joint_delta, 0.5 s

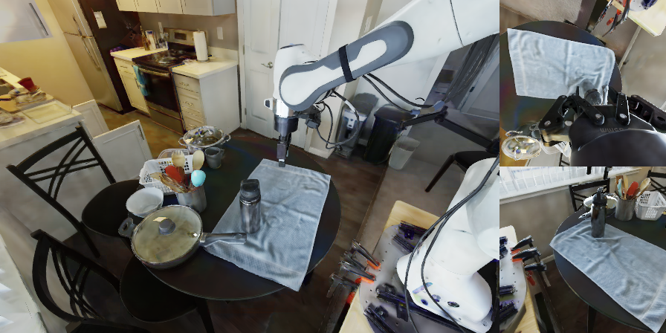R joints 8 -2 -6 -127 6 121 -25, 501 31 362, -9 8 -99, -41 91 11, 70. Camera 196 554 824, 51 -58 -63, -76 -65 -2

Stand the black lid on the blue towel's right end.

R533576531570473536479495
